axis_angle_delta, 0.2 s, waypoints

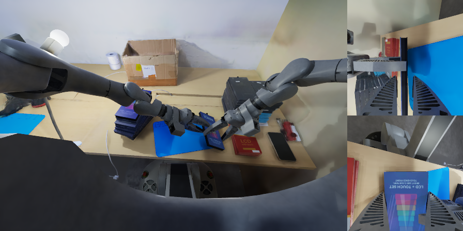R 162 -171 44, -3 52 -85, -5 85 53, 105. L 202 -128 60, 5 -84 -54, -3 54 -84, 40. Base. Head 0 47. Camera -234 26 623, 68 0 -73, 1 -100 0

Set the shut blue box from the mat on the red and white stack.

right position: 0.0 0.0 0.0; rotation: 0.62 -0.40 -0.67 0.1; gripper: 10.1
left position: -0.1 -0.2 -0.2; gripper: 4.1
base: 0.0 0.0 0.0
head: 0.0 -0.1
